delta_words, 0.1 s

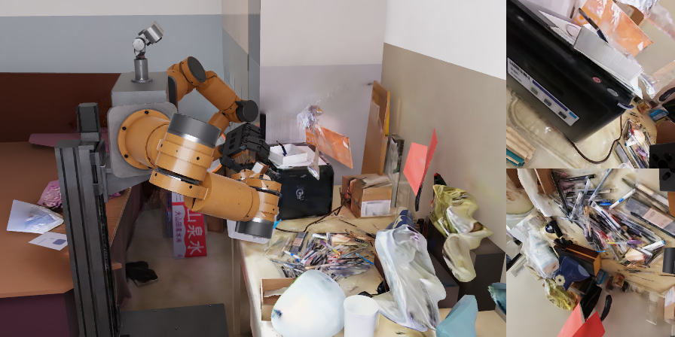R 83 817 1828, 71 66 -27, -47 15 -87, 7, tips -97 -83 139, -83 -95 140, -51 -99 132, -37 -90 43, -19 -109 34. L 44 699 2008, 78 63 6, 63 -78 -2, 31, tips -96 79 144, -91 110 149, -66 124 146, -37 90 42, -18 109 35. Camera 984, 0 34 94, 100 0 0

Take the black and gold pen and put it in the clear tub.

R left 7 down 3 away 8 tipnear 2 ccw 5 tipright 6 close 1t500500500i500500500m501501499r500500500l500500500 L tipaway 0 close 1t499500500i500500500m500500500r500500501l500500501
